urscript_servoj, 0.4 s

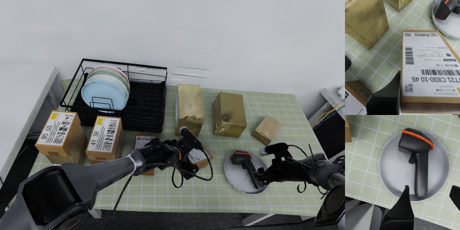R joints -41 87 -35 28 33 -75, 232 -427 102, 32 7 -94, 18 -98 -1, 70. L joints -53 122 -86 -6 23 6, 299 -149 105, 27 -48 -84, -87 -50 1, 83. Camera 0 4 765, 60 -16 -79, -12 -99 11
servoj([-0.7105, 1.5264, -0.6126, 0.4951, 0.5732, -1.3029]) # right
rq_move(76) # right
servoj([-0.9285, 2.1294, -1.5086, -0.1121, 0.4026, 0.1119]) # left
rq_move(44) # left

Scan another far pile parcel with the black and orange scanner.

servoj([-0.7105, 1.5272, -0.6111, 0.4963, 0.5720, -1.3029]) # right
rq_move(77) # right
servoj([-0.9375, 2.1112, -1.4535, -0.0159, 0.3352, 0.1343]) # left
rq_move(148) # left
